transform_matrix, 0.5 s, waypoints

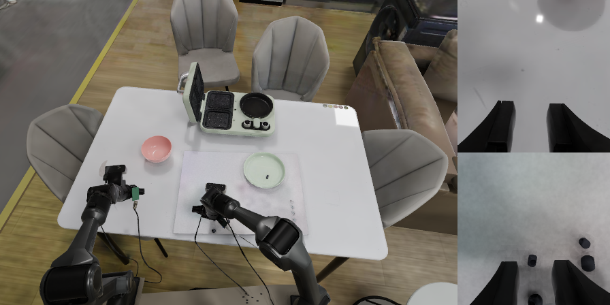R 271 28 44, 12 0 -99, -2 -100 0, 24. L 292 347 143, 47 9 -88, 17 -98 -1, 24. Camera -99 -29 1029, 56 3 -83, 9 -100 3
right matrix: 0.993 -0.024 0.120 0.271 -0.024 -1.000 -0.003 0.028 0.120 0.000 -0.993 0.044; gripper: 0.024
left matrix: 0.866 0.174 0.468 0.292 0.150 -0.985 0.088 0.347 0.476 -0.006 -0.879 0.143; gripper: 0.024

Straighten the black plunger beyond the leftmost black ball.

right matrix: 0.993 -0.017 0.117 0.269 -0.018 -1.000 0.006 0.030 0.117 -0.008 -0.993 0.018; gripper: 0.020
left matrix: 0.866 0.174 0.469 0.292 0.151 -0.985 0.087 0.347 0.477 -0.005 -0.879 0.143; gripper: 0.023
